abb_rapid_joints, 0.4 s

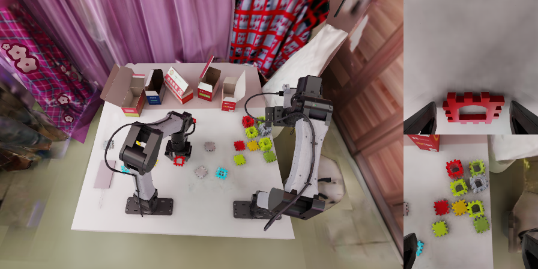R joints -12 78 98 -84 -5 -11, 278 -272 294, 44 1 -90, 2 -100 0, 98. L joints -23 106 63 -63 6 -19, 220 120 15, -29 2 -96, -6 -100 0, 69. Camera -140 3 944, 47 1 -88, 4 -100 0
T_ROB_R: MoveAbsJ [-11.8,78.0,97.6,-83.8,-5.3,-11.4], vmax, fine, tool0;
T_ROB_R: g_MoveTo 98.2;
T_ROB_L: MoveAbsJ [-22.8,105.7,63.0,-63.5,5.6,-18.7], vmax, fine, tool0;
T_ROB_L: g_MoveTo 69.3;

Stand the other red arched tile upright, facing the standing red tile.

T_ROB_L: MoveAbsJ [-22.8,105.5,63.6,-64.2,5.6,-18.7], vmax, fine, tool0;
T_ROB_L: g_MoveTo 64.4;
